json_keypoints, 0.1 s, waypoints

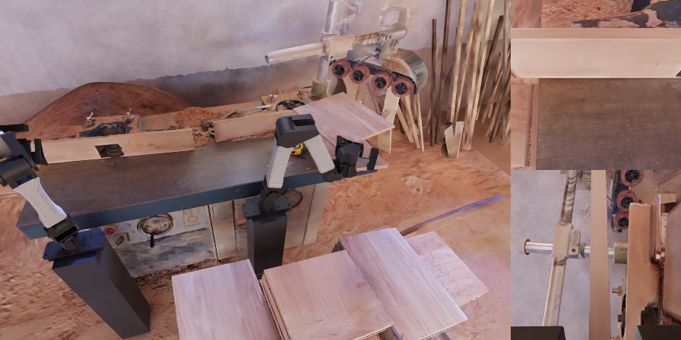R 118 -698 209, 88 -48 3, -1 -8 -100, 11. L 344 519 142, 70 -8 -71, -11 -99 0, 73. Camera -708 -130 927, 70 -18 -69, -25 -97 0
{"right": {"points": [12.6, -641.2, 205.3, 118.2, -697.0, 224.5, 117.9, -699.5, 194.0]}, "left": {"points": [260.6, 529.3, 228.0, 338.9, 473.0, 142.6, 349.3, 565.9, 142.2]}}

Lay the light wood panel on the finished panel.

{"right": {"points": [5.3, -655.5, 192.1, 104.9, -721.5, 207.4, 105.1, -722.7, 187.4]}, "left": {"points": [260.6, 528.7, 229.0, 338.0, 472.2, 143.0, 348.5, 564.9, 142.2]}}
